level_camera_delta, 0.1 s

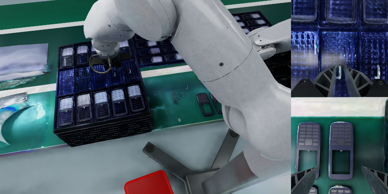R 388 704 594, -4 97 25, 99 0 17, 65. L -133 594 525, -5 97 25, 98 0 21, 12. Camera 762, -1 83 56, 100 1 0

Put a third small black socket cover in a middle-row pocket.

R500500500500500500501 L499494500500500500499
